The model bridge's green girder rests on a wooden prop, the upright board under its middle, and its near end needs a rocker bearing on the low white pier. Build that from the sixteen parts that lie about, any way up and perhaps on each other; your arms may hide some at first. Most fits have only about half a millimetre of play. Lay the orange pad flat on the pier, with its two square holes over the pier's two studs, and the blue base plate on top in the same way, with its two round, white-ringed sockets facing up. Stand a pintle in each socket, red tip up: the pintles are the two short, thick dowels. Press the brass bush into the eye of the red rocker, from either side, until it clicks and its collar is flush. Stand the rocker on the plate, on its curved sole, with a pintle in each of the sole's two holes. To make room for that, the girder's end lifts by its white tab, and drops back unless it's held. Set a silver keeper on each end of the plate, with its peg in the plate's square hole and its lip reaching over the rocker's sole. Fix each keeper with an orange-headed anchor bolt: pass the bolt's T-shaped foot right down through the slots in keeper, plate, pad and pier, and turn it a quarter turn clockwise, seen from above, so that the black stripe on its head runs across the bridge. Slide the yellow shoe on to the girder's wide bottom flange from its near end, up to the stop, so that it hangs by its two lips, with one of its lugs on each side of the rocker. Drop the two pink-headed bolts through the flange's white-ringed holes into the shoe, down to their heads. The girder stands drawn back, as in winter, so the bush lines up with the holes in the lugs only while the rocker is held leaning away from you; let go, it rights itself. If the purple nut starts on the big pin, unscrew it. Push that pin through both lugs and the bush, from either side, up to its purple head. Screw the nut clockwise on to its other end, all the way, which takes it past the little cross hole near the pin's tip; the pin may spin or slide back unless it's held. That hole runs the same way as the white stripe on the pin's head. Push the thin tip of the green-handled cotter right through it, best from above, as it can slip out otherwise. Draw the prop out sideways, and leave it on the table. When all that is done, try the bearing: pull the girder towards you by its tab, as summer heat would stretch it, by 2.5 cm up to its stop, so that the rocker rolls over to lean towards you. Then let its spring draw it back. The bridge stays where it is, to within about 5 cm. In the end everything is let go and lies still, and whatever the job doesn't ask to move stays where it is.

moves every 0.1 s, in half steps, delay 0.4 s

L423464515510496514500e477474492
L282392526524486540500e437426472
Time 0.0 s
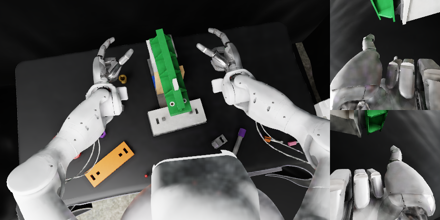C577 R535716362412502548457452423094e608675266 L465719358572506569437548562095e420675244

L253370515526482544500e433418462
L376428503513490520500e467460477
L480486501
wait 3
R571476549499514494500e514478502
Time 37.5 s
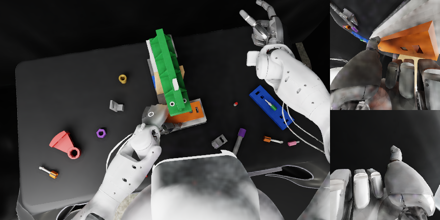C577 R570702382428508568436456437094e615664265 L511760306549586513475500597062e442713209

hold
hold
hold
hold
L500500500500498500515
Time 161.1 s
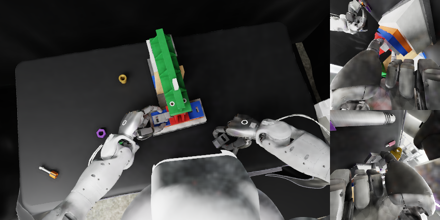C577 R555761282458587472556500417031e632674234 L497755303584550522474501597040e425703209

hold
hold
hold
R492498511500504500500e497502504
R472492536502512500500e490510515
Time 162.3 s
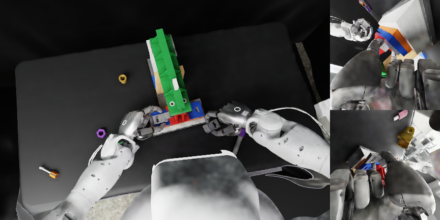C577 R543753297453586482539502408031e629674241 L497755303584550522474501597040e425703209

R486492510e493500509
hold
hold
hold
hold
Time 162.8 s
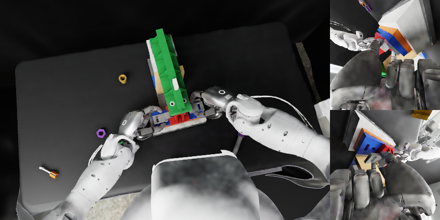C577 R530746311452587490522501403031e622676251 L497755303584550522474501597040e425703209

R500506500
R500510500
R500510500
R500508500
R498508498
R498508498
R500508500
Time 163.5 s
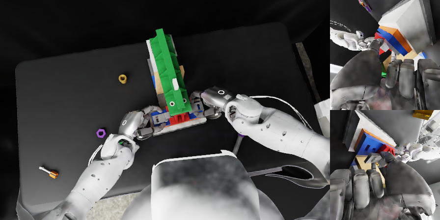C577 R530747311452587490522501402031e622677252 L497755303584550522474501597040e425703209

R500508500
R500508498
R500508498
R498508500
R498506500
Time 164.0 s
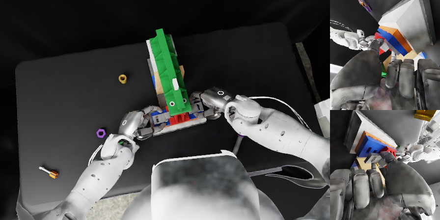C577 R530749311452587490522501402030e621678252 L497755303584550522474501597040e425703209

R500506498
R500508498
R498504500
hold
hold
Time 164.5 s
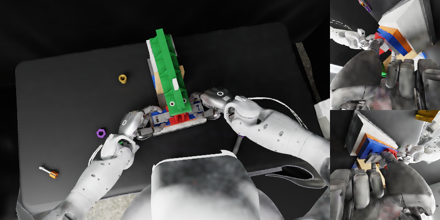C577 R530751311452587490522501402030e620678252 L497755303584550522474501597040e425703209

hold
R500502500
R500504498502500500500
R500506498
R500506500
R500504500
R500504500
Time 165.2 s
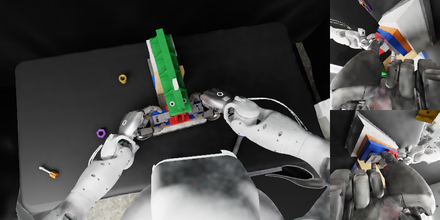C577 R529752311452587490522501402030e620679252 L497755303584550522474501597040e425703209

R500506500
R500506500
R500504498
R500504500
hold
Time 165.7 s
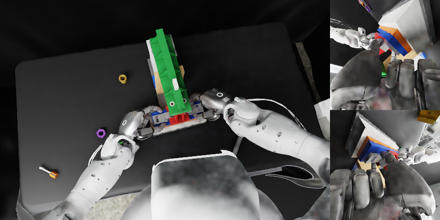C577 R529753311452587491522502402030e620679252 L497755303584550522474501597040e425703209

hold
hold
hold
R500502500500500500516
R500500500500500500516
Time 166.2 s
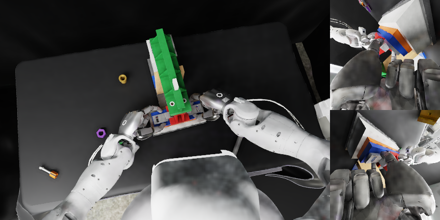C577 R529754311452587490522502402030e619680252 L497755303584550522474501597040e425703209

R500500498500500500507
hold
hold
hold
hold
hold
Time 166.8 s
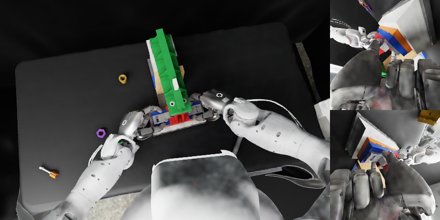C577 R529754311451587490522502402040e619680252 L497755303584550522474501597040e425703209

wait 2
R506490503
R512478504
R514474504
R514476504
R510484503
R510484502
R510478502
R514476504
R514476504
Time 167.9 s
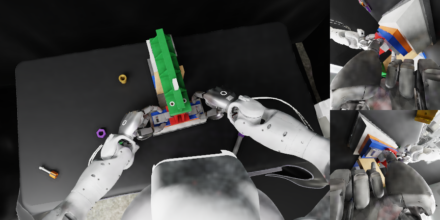C577 R532750312452587491522502402040e622677251 L497755303584550522474501597040e425703209

R508484501
R502494500
hold
hold
hold
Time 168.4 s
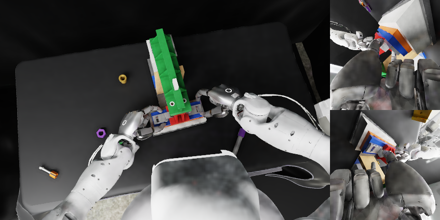C577 R535744312452587491522502402040e625674249 L497755303584550522474501597040e425703209

R511506496498502502500e505498493
R545530483495510507500e518494476
R590556465490522511500e533488456
R631570449488532510500e542478440
R663572438493536507500e544466434
R687564427496538499500e542456434
R692548422501538492500e538448437
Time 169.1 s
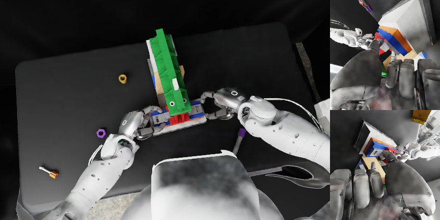C577 R542748310448585491516500401040e628672246 L497755303584550522474501597040e425703209

R675530423504532488500e528450450
R641512436504522488500e520456465
R585504460503512490500e509472479
R533500485501504496500e503490492
R505500497
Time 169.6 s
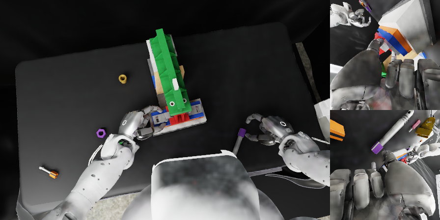C577 R587764292446584507482497402040e638663230 L497755303584550522474501597040e425703209

hold
hold
hold
R500512500500500498500
R500524500
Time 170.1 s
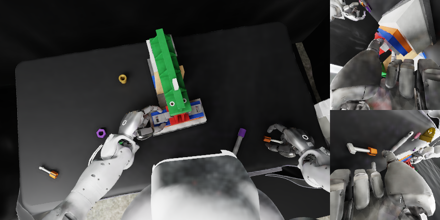C577 R603765285451586513474500403040e640657225 L497755303584550522474501597040e425703209

R500524500498500498500
R498522500
R500522500
R498516500
R498512500
R500508498500500500468
R500502498500500500468
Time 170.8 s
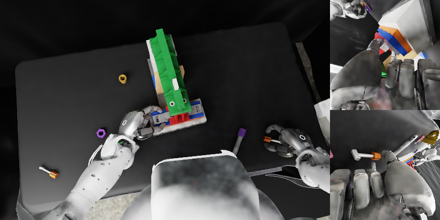C577 R603770285452587512474500403040e639661227 L497755303584550522474501597040e425703209

R500500500500500500490
R500500500500500500494
R500500500500500500494
R500500500500500500494
R500490500500500500504
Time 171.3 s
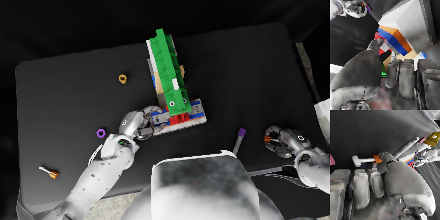C577 R603772285452587512474500403018e639663227 L497755303584550522474501597040e425703209

R500478500
R502472500
R502472502
R502472502
R502484500
R502484500
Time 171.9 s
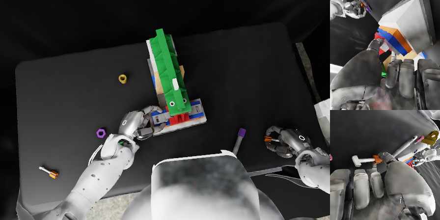C577 R603769285452587512474499403018e639661227 L497755304584550522474501597040e425703209

R500476500
R504472503
R502472502
R502472500
R502482500
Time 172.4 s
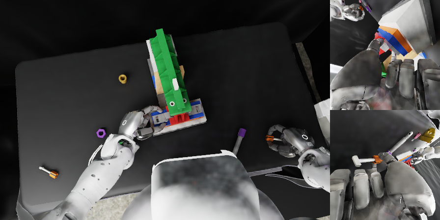C577 R603763285452587512474499403018e641655225 L497755304584550522474501597040e425703209

R502494502
hold
hold
hold
R496502499498500502500e500502500
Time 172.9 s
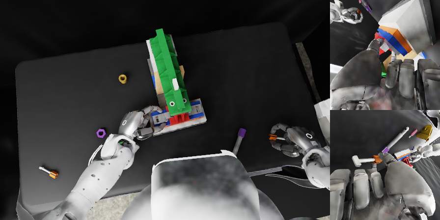C577 R603757285452587512474500403018e641651223 L497755304584550522474501597040e425703209

R484506498491502505500e499506504
R467512491484504512500e497512506
R449514490475504518500e497518510
R430512483468502525500e496522514
R414506481463500531500e493524517
R399496475460496534500e491526519
R387480471458494540500e491528521
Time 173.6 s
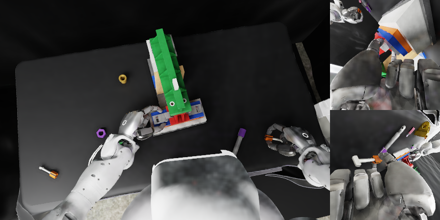C577 R598759284447585505473489405018e641652224 L497755304584550522474501597040e425703209

R380464468453492543500e488528523
R378446465454488548500e488528525
R382430462456484550500e486528526
R390416463458480550500e486526526
R404406467460480549500e484522526
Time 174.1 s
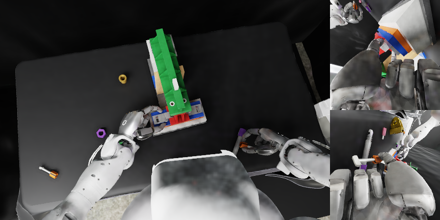C577 R572758277423559475485446417018e639659229 L497755304584550522474501597040e425703209

R418400469465480545500e486518526
R435402472469480542500e487516522
R453412479474480539500e487514520
R466426483479484531500e487512518
R477444488487488522500e492508511
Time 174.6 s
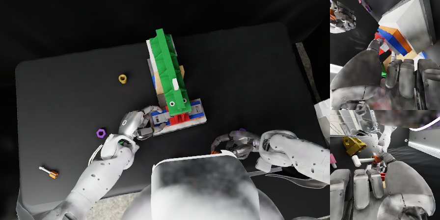C577 R543736267415504447529420447018e635665235 L497755304584550522474501597040e425703209

R489468494492492513500e495504507
R496488499497498506500e497502504
hold
hold
hold
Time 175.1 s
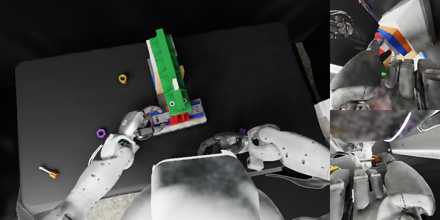C577 R533716262428470438558424470018e633668240 L497755304584550522474501597040e424703209

hold
L499488492498504498500e490492497
L496460471499516496500e467476491
L492430444497530493500e446456484
L491414428495538491500e439444479
L491422426495534493500e446444480
L494450448495522495500e466460487
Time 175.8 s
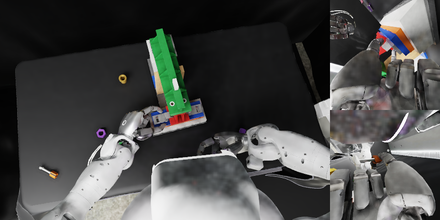C577 R533716262428468438559425470018e632669240 L497753302585549519478502597040e423701208

L497482479498508498500e487484494
L499498496
hold
hold
hold
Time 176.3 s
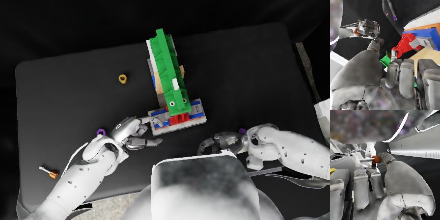C577 R533715262428468438559425470018e632669240 L496735286590544494504506600040e411690205

L570460464500522490500e510512512
L683378384501562468500e532532531
L682358364503568464500e537536536
L577430431502534484500e520518517
L512488488500506498500
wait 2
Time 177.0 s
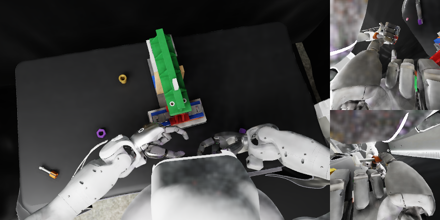C577 R533715262428468438559425470018e632669240 L515723274591533473527504596040e414693207

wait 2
L504502499500500500494
L511502496500500500494
L511502496
L509502497
L509504497
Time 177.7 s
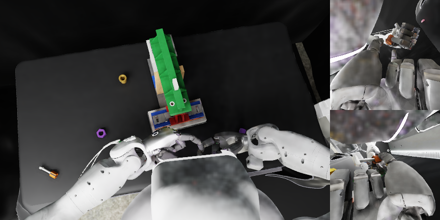C577 R533715262428468438559425470018e632669240 L525714265588527461541501591040e416695209

L509504497
L507502497
L507502497
L507502497
L505502497
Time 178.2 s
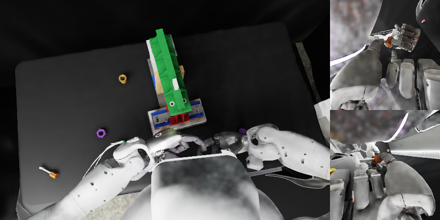C577 R533715262428468438559425470018e632669240 L528715264588527461541501591036e417696209

L505502497
L507502497
L507502497
L506502499
L506502499
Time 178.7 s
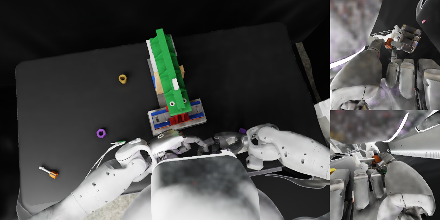C577 R533715262428468438559425470018e632669240 L529715263588527461541501591036e418697210

L507502497
L507502497
L504502499
L502500498500502500474
L500500500500502500474
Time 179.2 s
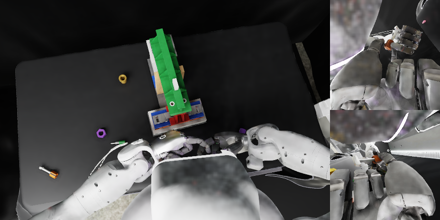C577 R533715262428468438559425470018e632669240 L531716263588527461541501591036e419698210

L500500502500500500494
L500500500500498500495
L500502500500498500495
L500502502500500500505
hold
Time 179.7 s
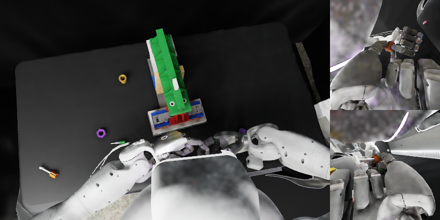C577 R533716263428468438559425470018e632669240 L532716262587527460542501591017e419698210

hold
hold
hold
R500500498500500500524
R500500498500500500524
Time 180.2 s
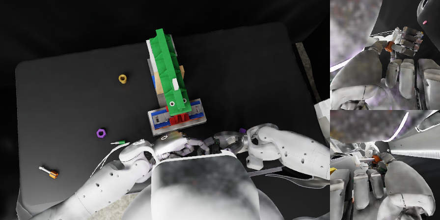C577 R533716263428468438559425470018e632669240 L532716262588527460542501591017e420698210

R500500498500500500511
hold
hold
hold
hold
hold
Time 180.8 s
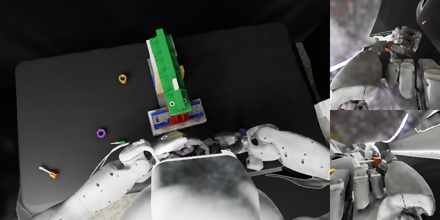C577 R533715262429468438559425470036e632669240 L532716263588527460541501591017e420699210

hold
hold
hold
R512506512e497500504
R536518532e497502506
R539516536e495504505
R520506517e497502504
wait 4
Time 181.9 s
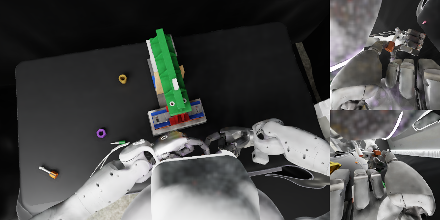C577 R539718267428468438559425470036e632669241 L532716262588527460541501591017e420699210

R516506525510508487500e509484495
R559516580530526462500e525448480
R597514620542540448500e536426463
R588500600535536459500e528440464
R542496543515516482500e511474481
R509500507
hold
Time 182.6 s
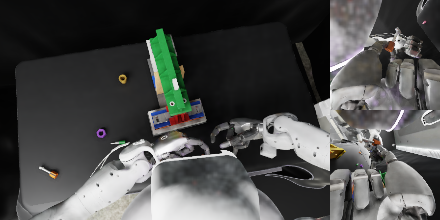C577 R547720279417491445540422452036e635663239 L532716262588527460541501591017e420699210

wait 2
L497504504501498504500e501502496
L494518511506494517500e504506486
L486536524507488533500e510514473
L470550540508480544500e514518464
L447560553508472552500e517518456
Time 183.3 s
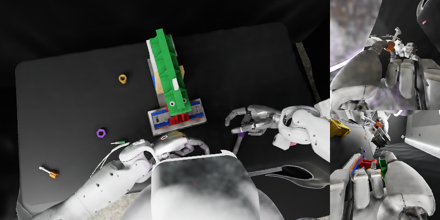C577 R556720288411508455523423440036e638656235 L532716263588528461541501591017e420699209

L424564559508466556500e517516454
L408556557506462554500e515512456
L414542546504466543500e512508463
L443526526500480526500e507504479
L479510507499494508500e503502492
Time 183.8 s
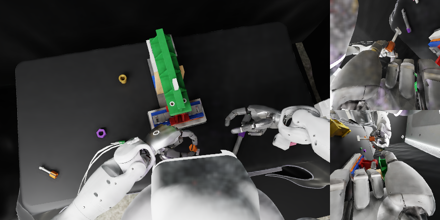C577 R556720288411508455523423440036e638656235 L522728274575563480521505598017e422702201

hold
hold
hold
hold
L477504547505484507500e519514507
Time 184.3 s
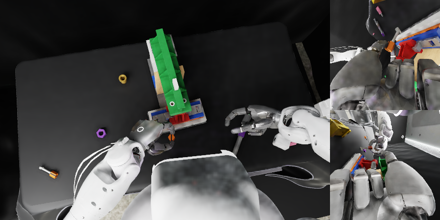C577 R556720288411508455523423440036e638656235 L507736282559581495500506600017e425704195

L424512628511452520500e553536522
L415512631507448519500e559538527
L463502557503476507500e530518515
L495500507
L500500500
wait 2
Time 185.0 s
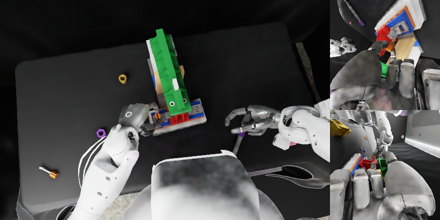C577 R556720288411508455523423440036e638656235 L494738302549586514473499596017e433709198

L500506500
L500514500
L500510500
L500506500
L500504500
L502504500
L502504500
